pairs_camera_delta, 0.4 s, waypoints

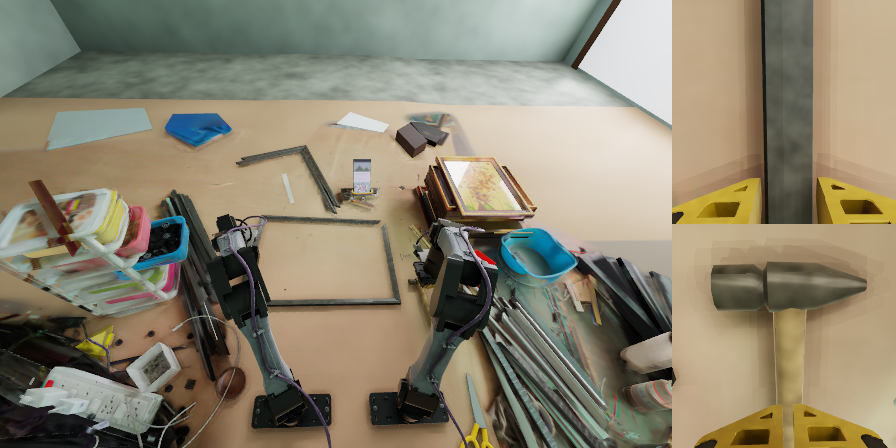R 294 201 874, -3 75 66, 99 -5 10, 0. L -312 130 974, -1 34 94, 100 5 0, 20. Camera 850, 3 -65 -76

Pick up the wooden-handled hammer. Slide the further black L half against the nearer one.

R: grip=+40 | L: position x=+6 y=+11 z=-9 rotation rx=-0.1 ry=+0.3 rz=+0.3 grip=-20
